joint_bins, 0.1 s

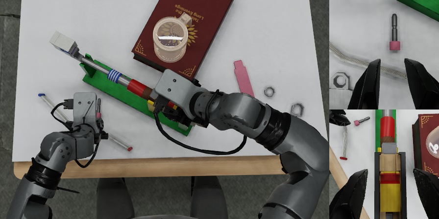R joints -61 -46 45 -15 81 70 -9, 289 -31 188, 31 50 -81, 86 -51 1, 53. L joints -21 39 -25 -4 -82 60 51, 271 160 45, 42 -1 -91, -6 -100 -2, 28. Camera 125 -11 952, 18 -1 -98, -4 -100 0

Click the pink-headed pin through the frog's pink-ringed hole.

128 128 128 128 128 128 128 167 128 128 128 128 128 128 128 84
